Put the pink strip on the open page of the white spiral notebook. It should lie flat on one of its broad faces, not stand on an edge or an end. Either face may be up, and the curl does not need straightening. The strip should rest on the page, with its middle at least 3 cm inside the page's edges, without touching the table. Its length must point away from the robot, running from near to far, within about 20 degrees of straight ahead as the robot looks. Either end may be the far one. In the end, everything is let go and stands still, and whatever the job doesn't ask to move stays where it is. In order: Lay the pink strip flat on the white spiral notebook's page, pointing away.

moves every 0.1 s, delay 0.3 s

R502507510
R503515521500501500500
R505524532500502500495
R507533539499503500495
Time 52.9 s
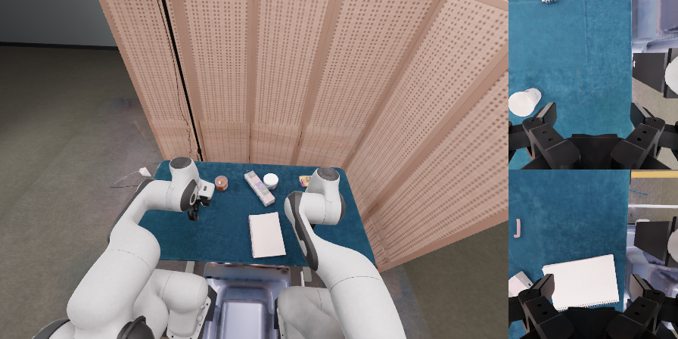C551 R566710348500600499496499400085e559626230 L446711356501600498490498401085e434626239

R508536541498503500500
R509537543497504500500
R510537544497504500500
R510536544497504500500
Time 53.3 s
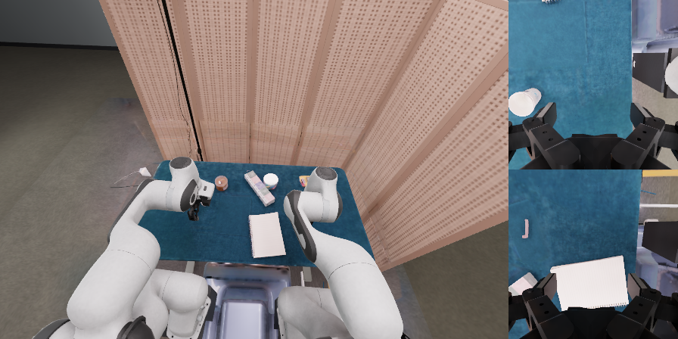C551 R566713353501600502495502400080e560624235 L446711356501600498490498401085e434626239

R510537544498504500494
R510538544498504500494
R509538542498504500495
R509540542498505500500
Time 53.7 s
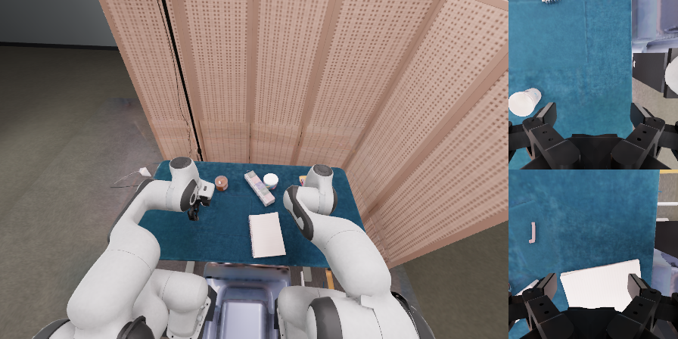C551 R568724365500600501493501400079e561619252 L446711356501600498490498401085e434626239

R509542542498505500500
R509542541499504500500
R508544540499504500494
R508545539499504500494
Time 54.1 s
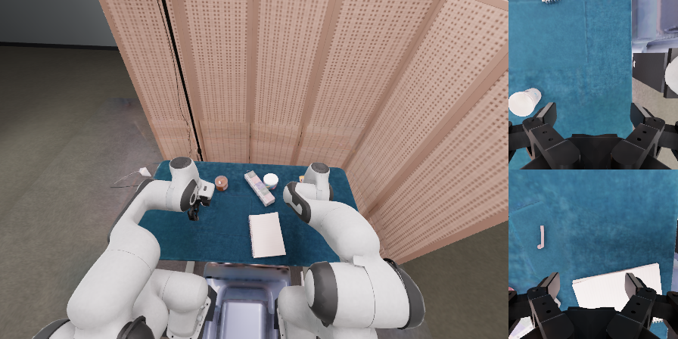C551 R570734375500600501490501400073e562618268 L446711356501600498490498401085e434626239

R508544538499504500495
R508546537499504500500
R507546536499504500500
R507543533499504500500
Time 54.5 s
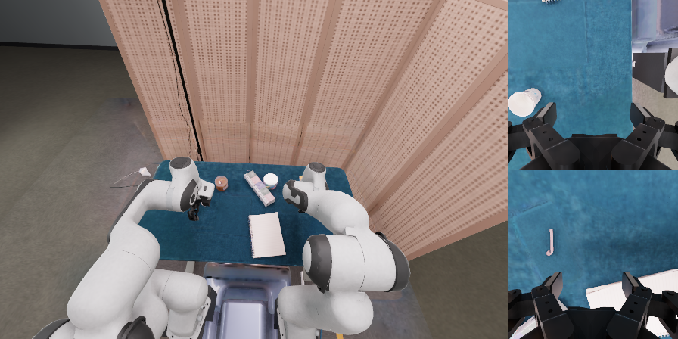C551 R572745384500600501488501401068e563620283 L446711356501600498490498401085e434626239

R506535527499504500500
R505531524500504500495
R505526521500503500495
R504523518
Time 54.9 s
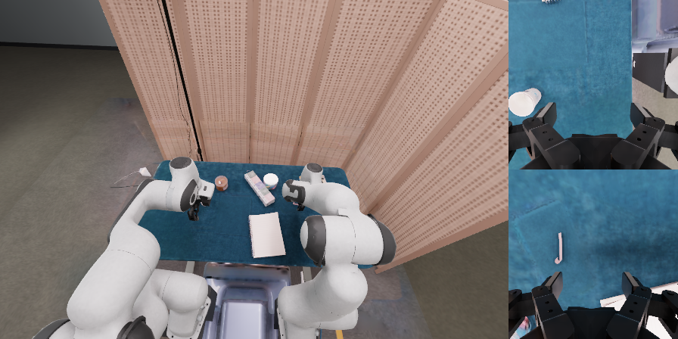C551 R574756392500600500486500401067e565624297 L446711356501600498490498401085e434626239

R504521516
R504518514
R503515512
R503514511500503500500
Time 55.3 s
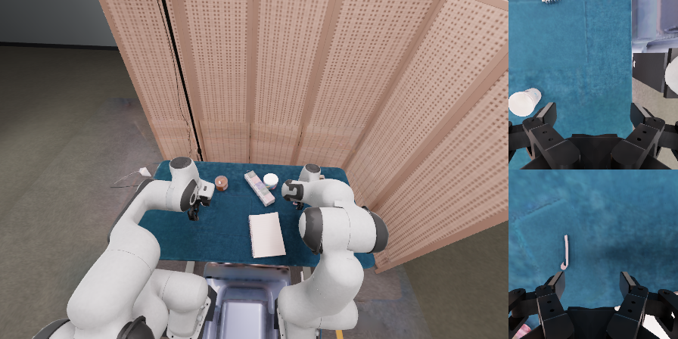C551 R574761396500600500484500401062e565627303 L446711356501600498490498401085e434626239

R503514511
R503515511
R503515510
R503512509
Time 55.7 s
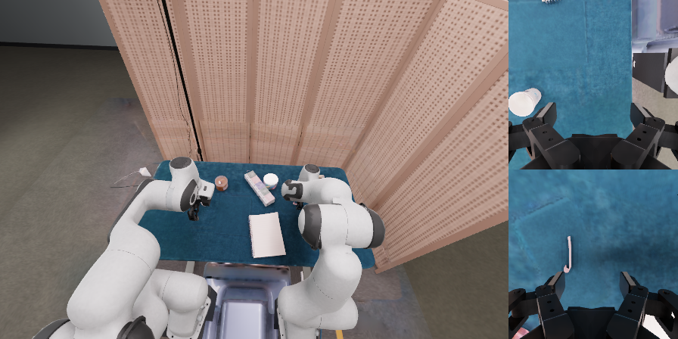C551 R575765398500600500484500401062e566629307 L446711356501600498490498401085e434626239

R503510508
R503507507
R502506506
R502506506
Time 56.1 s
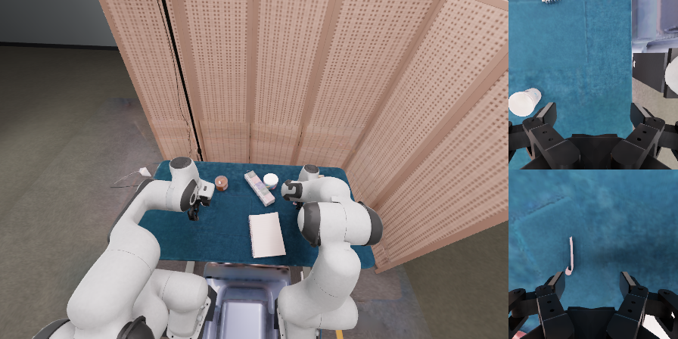C551 R575767399500600499483499401062e566630309 L446711356501600498490498401085e434626239

R502506505
R502506505
R502505503
R501503502
hold
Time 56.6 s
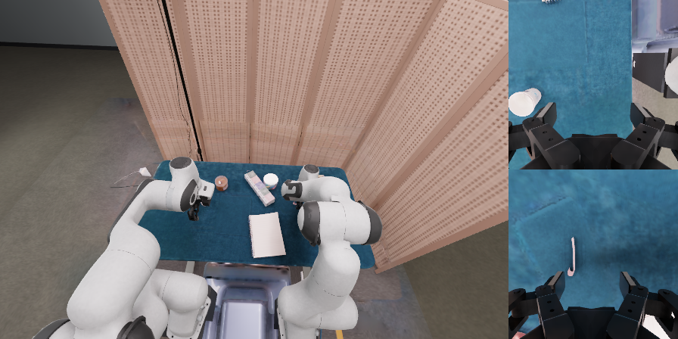C551 R575768400500600500482500402062e566631310 L446711356501600498490498401085e434626239

hold
R499498500
R499498499
R499498499
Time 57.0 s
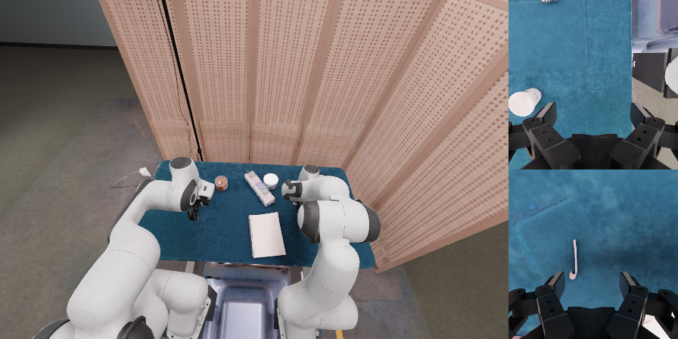C551 R576769401500600500482500402062e566632312 L446711356501600498490498401085e434626239

R499499499
R499499499
R499499499
R499499499
R499499499
R499499499
R499499499
R499499499
R499499499
R499499499
R499499499
R503502504
R507505510
R509512514
R511518516
R512523515
R510523514
R509522512
R507520510
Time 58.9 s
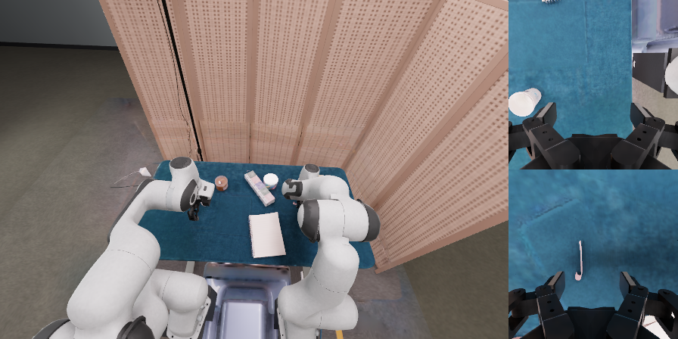C551 R577770403500600500481500402062e567633313 L446711356501600498490498401085e434626239

R506518508
R506517507
R506516507
R506516507
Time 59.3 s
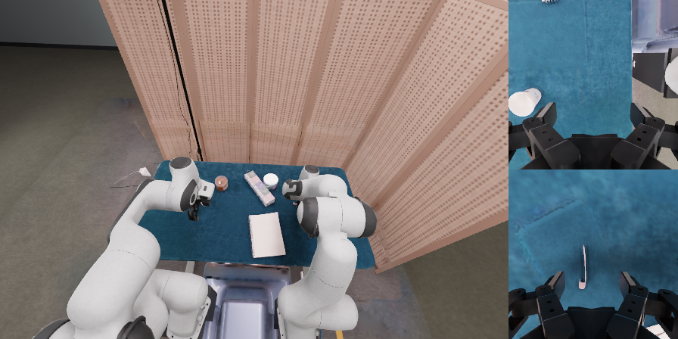C551 R578774404500600499480499402062e567635316 L446711356501600498490498401085e434626239

R505514507
R505511507
R505509506
R505507506
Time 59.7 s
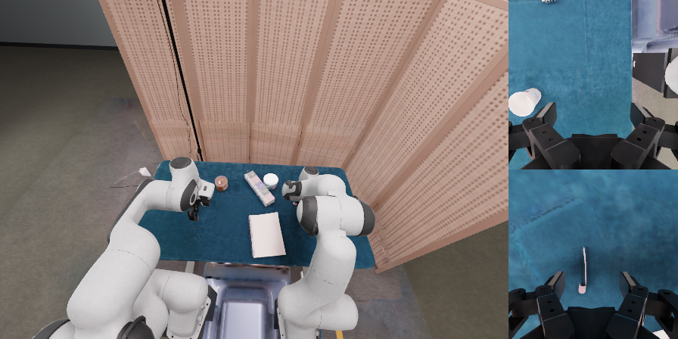C551 R578777405500600499480499402062e567637318 L446711356501600498490498401085e434626239

R505507506
R505506506
R505506505
R504505504
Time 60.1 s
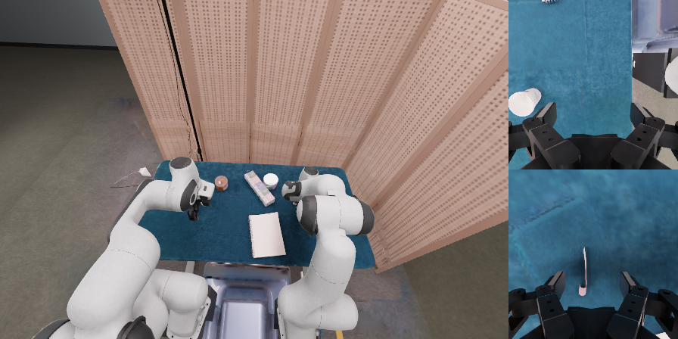C551 R578778405500600499480499402062e568638319 L446711356501600498490498401085e434626239

R502503502
hold
hold
R499498499
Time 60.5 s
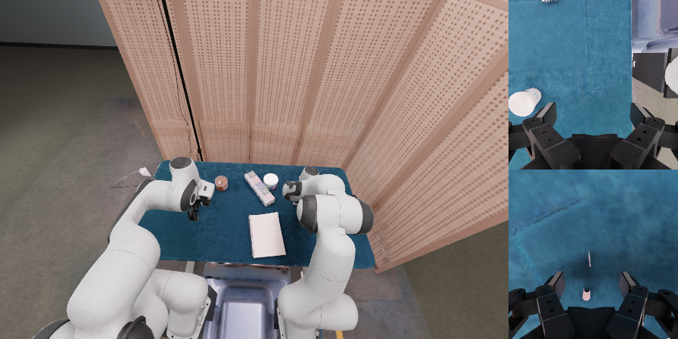C551 R579780406500600500481500402062e568639320 L446711356501600498490498401085e434626239

R499498499
R499498499
R499498499
R499498499
R499498499
R499498499
R499498499
R499498499
R499498499
R499498499
R500499499
R500499498
R500499498
R500500498
R500500498
R500500498500500500460
R500500498500500500460
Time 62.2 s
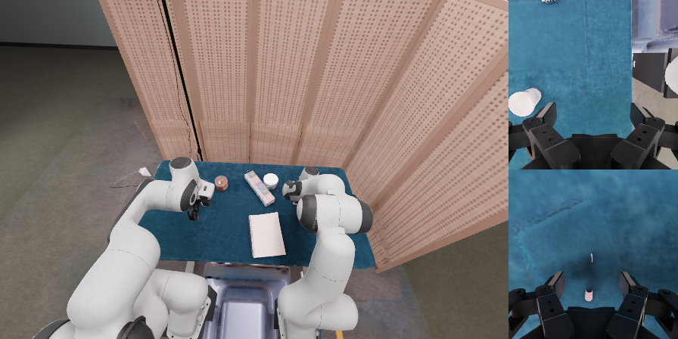C551 R579780407500600500482500402062e568639321 L446711356501600498490498401085e434626239

R500500498500500500460
R500500498500500500460
R500500498500500500460
R500500498500500500466
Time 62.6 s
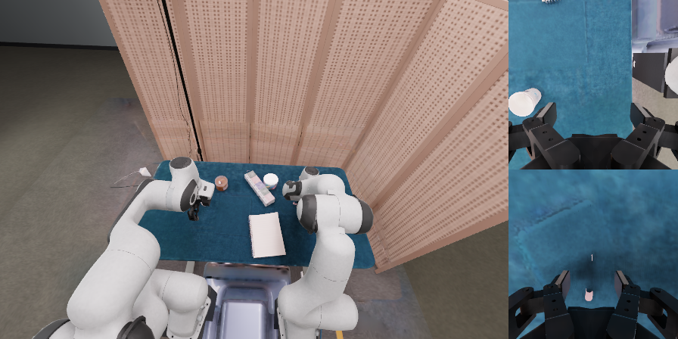C551 R579780407500600500482500402051e568639321 L446711356501600498490498401085e434626239

R500500499500500500475
R500500500500500500484
R500500500500500500493
hold
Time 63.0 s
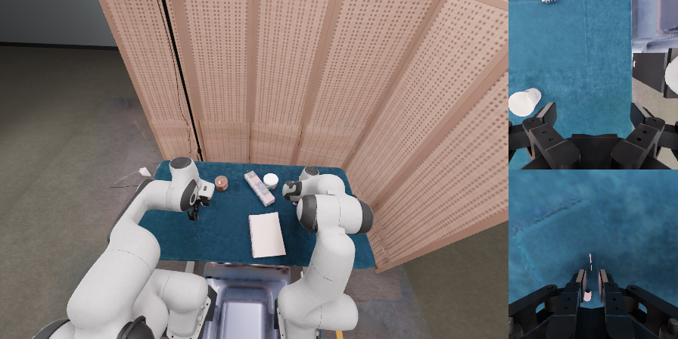C551 R579780406500600500482500402012e568639321 L446711356501600498490498401085e434626239

hold
hold
hold
hold
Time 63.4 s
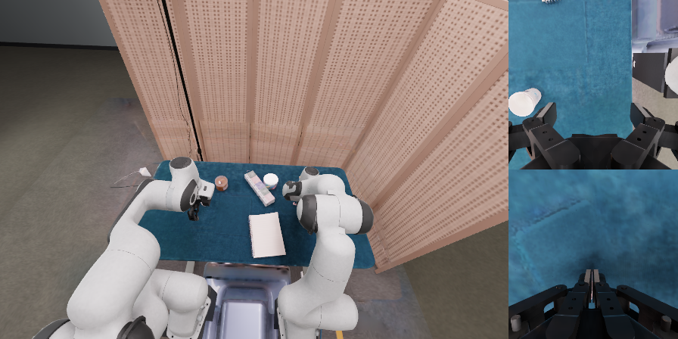C551 R579780406500600500482500402001e568639321 L446711356501600498490498401085e434626239

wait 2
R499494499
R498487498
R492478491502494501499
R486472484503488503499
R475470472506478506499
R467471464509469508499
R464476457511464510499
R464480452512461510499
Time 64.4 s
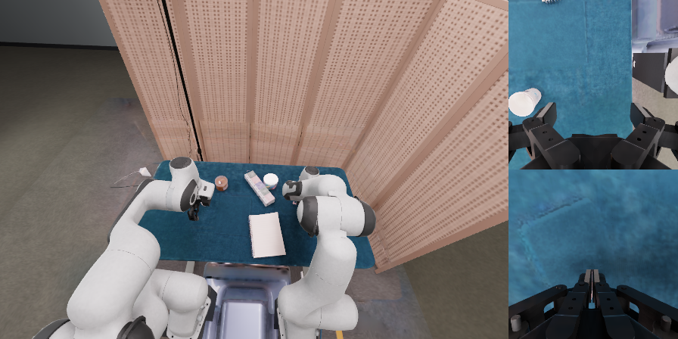C551 R578776406500600501486501401001e568637318 L446711356501600498490498401085e434626239

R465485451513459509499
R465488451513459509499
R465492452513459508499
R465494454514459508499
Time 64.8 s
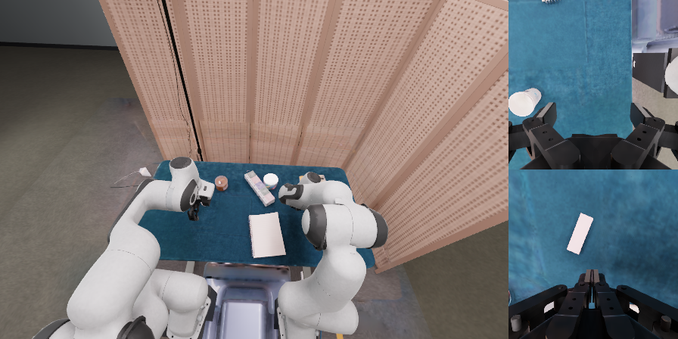C551 R565769395485598509522513403001e568628306 L446711356501600498490498401085e434626239

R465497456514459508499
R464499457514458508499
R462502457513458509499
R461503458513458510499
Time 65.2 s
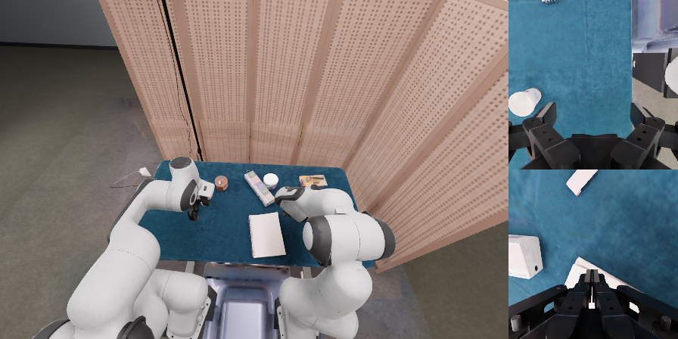C551 R554767383472595513552526419001e566624297 L446711356501600498490498401085e434626239

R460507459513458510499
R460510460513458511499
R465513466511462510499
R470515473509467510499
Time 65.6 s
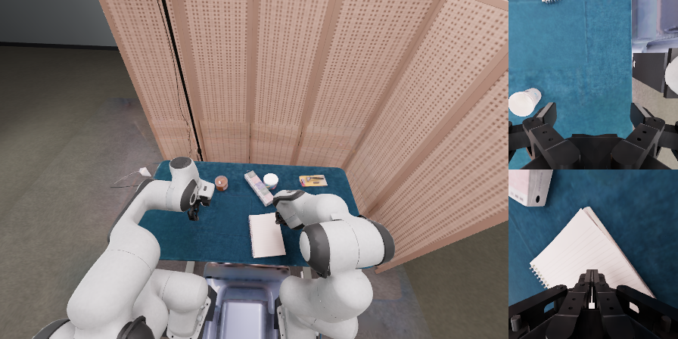C551 R542768369460591512577541450001e563622292 L446711356501600498490498401085e434626239

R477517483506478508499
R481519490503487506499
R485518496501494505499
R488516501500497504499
